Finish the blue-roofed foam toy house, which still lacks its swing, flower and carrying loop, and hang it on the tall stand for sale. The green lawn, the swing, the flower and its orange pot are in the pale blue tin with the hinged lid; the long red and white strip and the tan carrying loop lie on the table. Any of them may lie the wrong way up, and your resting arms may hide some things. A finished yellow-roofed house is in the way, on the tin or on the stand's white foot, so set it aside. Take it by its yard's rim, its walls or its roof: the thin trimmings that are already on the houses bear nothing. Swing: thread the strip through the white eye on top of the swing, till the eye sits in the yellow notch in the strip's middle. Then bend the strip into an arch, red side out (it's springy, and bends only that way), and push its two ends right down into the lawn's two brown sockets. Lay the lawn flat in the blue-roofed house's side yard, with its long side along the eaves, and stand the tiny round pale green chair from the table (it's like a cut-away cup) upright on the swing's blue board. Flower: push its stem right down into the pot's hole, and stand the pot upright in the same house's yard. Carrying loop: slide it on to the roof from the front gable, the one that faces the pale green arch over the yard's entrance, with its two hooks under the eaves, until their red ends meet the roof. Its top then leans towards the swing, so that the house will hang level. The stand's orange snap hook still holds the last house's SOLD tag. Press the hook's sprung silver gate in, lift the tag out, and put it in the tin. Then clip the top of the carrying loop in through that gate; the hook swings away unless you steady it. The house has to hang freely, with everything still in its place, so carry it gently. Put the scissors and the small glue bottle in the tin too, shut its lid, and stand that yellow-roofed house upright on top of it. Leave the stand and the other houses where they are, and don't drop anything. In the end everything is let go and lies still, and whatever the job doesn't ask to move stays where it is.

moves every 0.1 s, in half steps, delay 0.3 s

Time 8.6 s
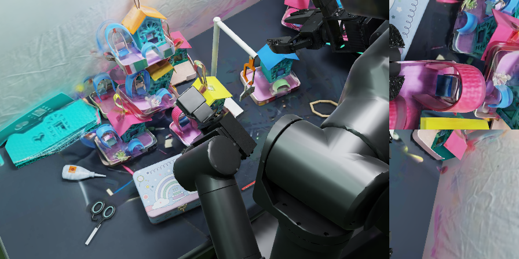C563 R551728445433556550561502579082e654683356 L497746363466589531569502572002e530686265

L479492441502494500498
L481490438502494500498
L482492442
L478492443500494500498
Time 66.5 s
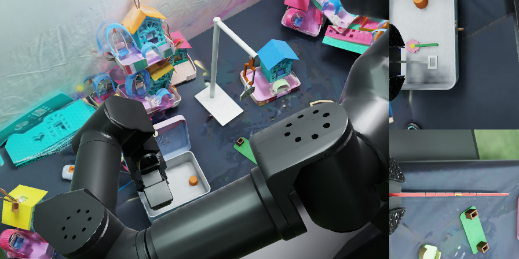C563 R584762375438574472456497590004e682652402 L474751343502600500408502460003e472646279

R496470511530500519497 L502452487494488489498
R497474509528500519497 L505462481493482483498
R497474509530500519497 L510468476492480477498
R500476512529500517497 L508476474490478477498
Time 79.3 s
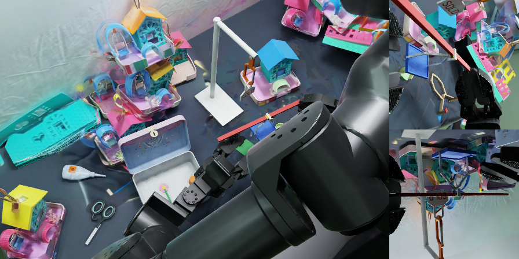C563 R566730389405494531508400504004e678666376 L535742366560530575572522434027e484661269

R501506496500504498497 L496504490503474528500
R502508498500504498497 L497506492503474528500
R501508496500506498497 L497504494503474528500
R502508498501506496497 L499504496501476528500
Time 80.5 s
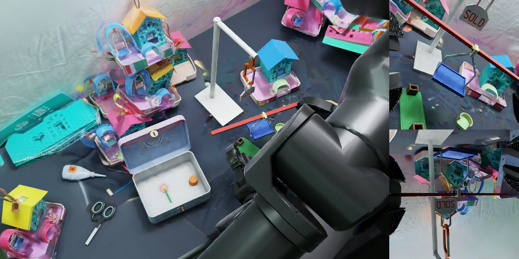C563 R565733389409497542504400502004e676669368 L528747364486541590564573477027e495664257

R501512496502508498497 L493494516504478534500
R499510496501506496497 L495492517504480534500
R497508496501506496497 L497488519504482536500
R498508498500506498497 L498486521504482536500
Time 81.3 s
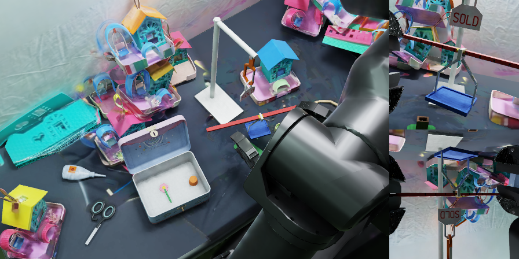C563 R565737389415500552501400501004e672671360 L526743371445517581522597495027e520685269

L501488504502494514500
L500488502502496512500
L500488502502496514500
L502488502504494513500e531506505
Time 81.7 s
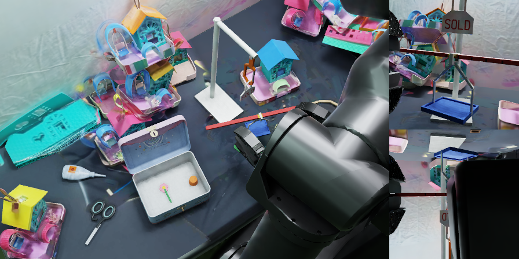C563 R565738389416500554500400500004e671672359 L527741373439508579511599497027e528689273

L503488504504494511500e531504505
L500494500501496508500
L498496498
L498496498
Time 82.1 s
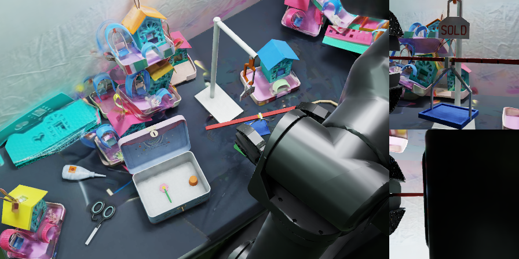C563 R565738389416500554500400500004e671672359 L527739374437502577502600500027e532690275

L498496498
hold
hold
hold
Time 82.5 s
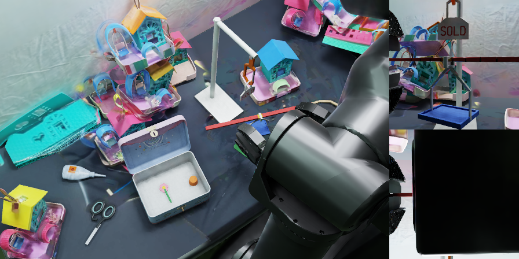C563 R565738389416499554500400500004e670672359 L527738374436500577500600500027e534690276

hold
L494496509
L490496514
L491496516
L492502514
L494504511
L494504511
L495504509
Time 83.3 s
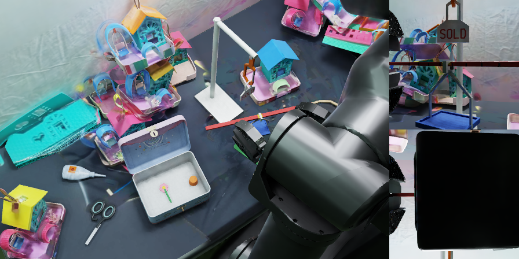C563 R565738389416499554500400500004e670672359 L525737376435498576498600501027e533691277

L495506509
L495506509e508500499
L495506509e508500499
L498506502
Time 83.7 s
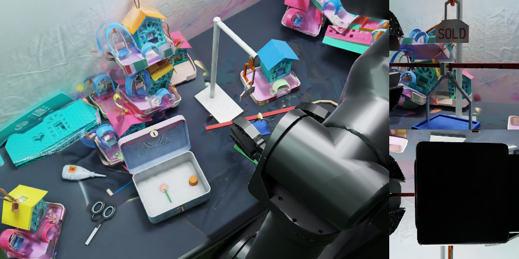C563 R565738389416499554500400500004e670672359 L524737377435498576498600501027e532691278

L500508502
L500508502500500498472
L500506500500500498472
L500504500498500498480
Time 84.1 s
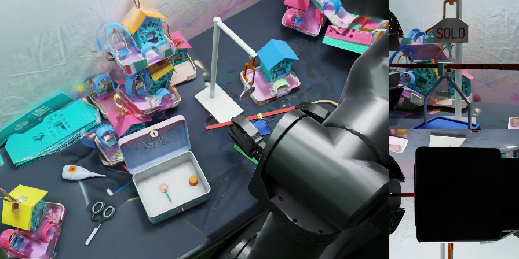C563 R565738389416499554500400500004e670672359 L523737378436498576498600501027e533691277

hold
hold
L500504502
L500504502
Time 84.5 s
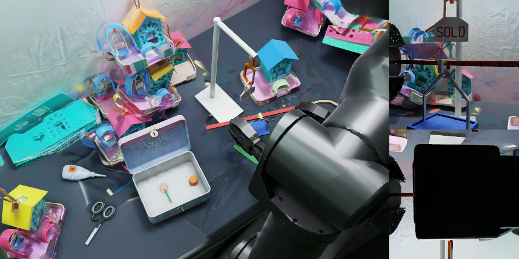C563 R565737389415499553501400500004e670672359 L523737378435499576499600501004e533691277

hold
hold
hold
hold
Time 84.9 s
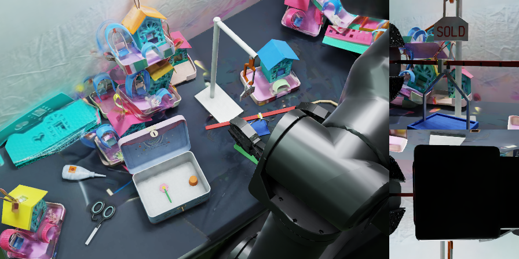C563 R565737389416499553501400500004e670672359 L523737378436499576499600501004e533691277

hold
R500500500500500498525
R500500500500500498525
R500498498500500500521
R500498498500500500510
hold
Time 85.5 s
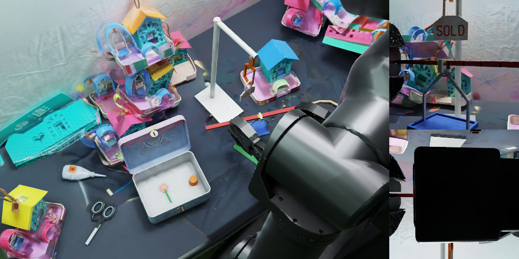C563 R565738389416500554500400500012e671672359 L523737379436499577499600500004e533691278

hold
hold
hold
hold
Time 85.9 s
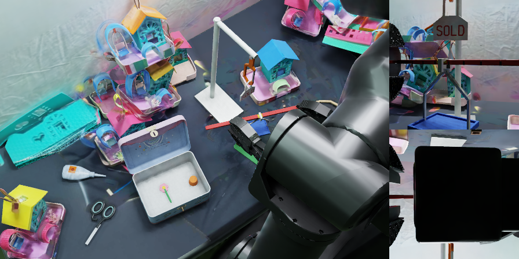C563 R565738389416501554499400500027e671672359 L523737379436499577499600500004e533691278

hold
R509500492
R518500489
R522502486
R524504486
R520500486483496497500
R516496485468490493500
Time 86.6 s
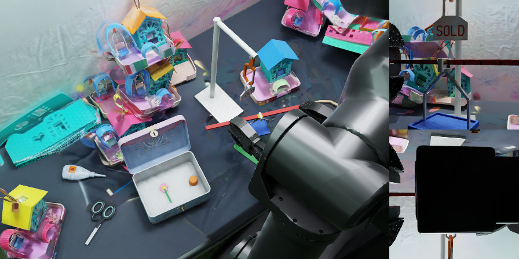C563 R567737387416500554500400500028e673670359 L523737379436499577499600500004e533691278

R507484484464488494500 L500500500500502500497
R503482485462488494500 L500500500500504500497
R502484486462490492500 L500500502500508500497
R500484488464490490500 L500498502502510500497
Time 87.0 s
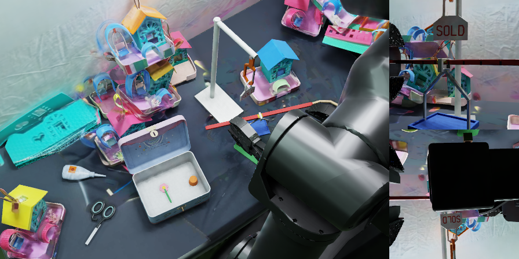C563 R570738384414511549496401514028e678665362 L523737379436499577499600500004e533691277

R497482484464490490500 L498496502502512502497e481494485
R496482487466492490500 L499498504500512502497e479492485
R493484485465492488500 L500500502500512500497
R493484483465492488500 L501498504500516500497
